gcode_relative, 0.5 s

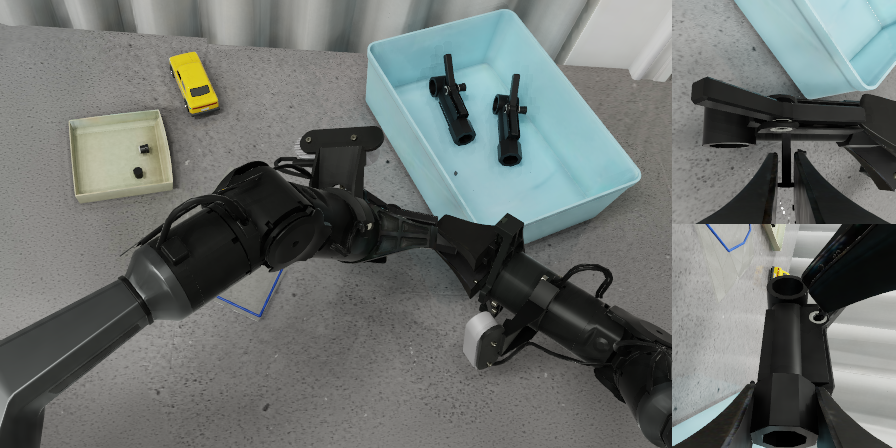R 329 -196 130, 70 67 -23, 15 17 97, 30. L 320 -116 148, 35 -54 -76, -29 -84 46, 7. Camera 0 -3 714, 50 -10 -86, -2 -99 11

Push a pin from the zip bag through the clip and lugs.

T1 G91 G1 X0.0 Y0.0 Z0.0 A0.0 B0.0 C0.0 S0.0
T2 G91 G1 X4.2 Y-0.5 Z-0.4 A0.0 B0.0 C0.0 S0.0
